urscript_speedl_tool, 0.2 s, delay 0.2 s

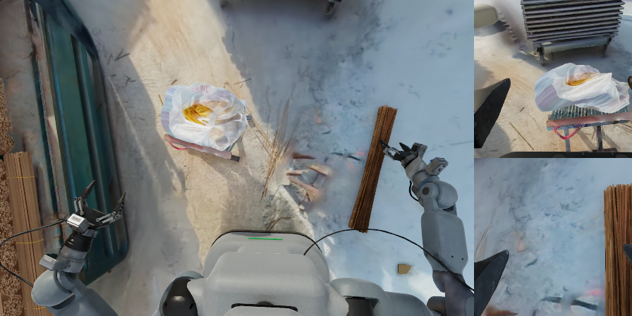R 528 1134 149, -18 68 71, 93 35 -10, 101. L -468 727 -29, 34 25 91, 93 3 -36, 101. Camera 1412, -11 99 7, 99 11 0

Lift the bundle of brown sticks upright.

speedl(in_tool([-0.186, 0.101, 0.073, -0.51, -0.41, -0.04]), a=5) # right
rq_move(0) # right
speedl(in_tool([0.000, 0.000, 0.000, 0.00, 0.00, 0.00]), a=5) # left
rq_move(0) # left
